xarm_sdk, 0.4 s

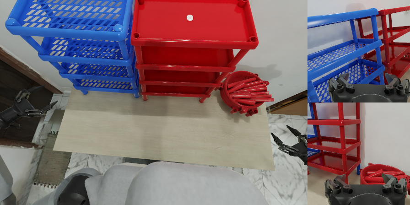R 301 -574 357, 84 46 -30, 49 -87 1, 89. L 327 476 486, 75 -62 -24, -66 -73 -17, 89. Camera 121 11 1079, 33 3 -94, 10 -99 0
right.set_servo_cartesian([300.6, -573.8, 357.4, 177.4, -72.8, 31.6])
right.set_gripper_position(850)
left.set_servo_cartesian([326.7, 475.6, 485.7, -144.3, -73.0, -76.4])
left.set_gripper_position(850)

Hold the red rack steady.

right.set_servo_cartesian([310.6, -558.4, 383.5, 178.8, -72.3, 38.9])
left.set_servo_cartesian([355.2, 379.7, 567.9, -137.2, -67.0, -94.3])
